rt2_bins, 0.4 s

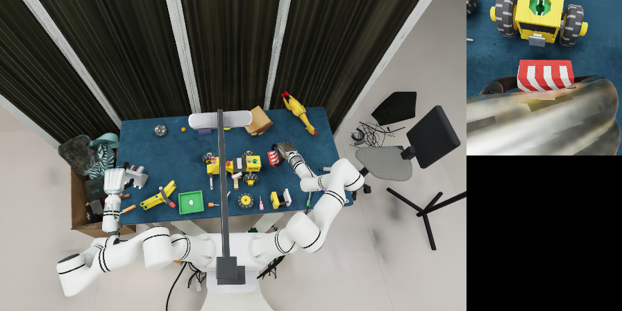R 456 -241 103, 0 53 -85, 99 10 6, 67, tips -8 78 136, -18 136 151, -18 82 83, -33 77 73, -53 77 67. L 354 432 240, 58 -34 -74, 81 12 58, 49, tips -3 85 144, 13 129 162, 19 77 104, 39 77 99, 54 76 80. Camera -154 7 1356, 45 -3 -89, -6 -100 0

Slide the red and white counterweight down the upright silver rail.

0 120 142 140 183 139 118 201 128 128 128 128 128 128 128 128 128 128 128 128 128 128 128 128 128 128 128 128 128 131 128 128 128 128 128 128 128 128 128 128 128 128 128 128 128
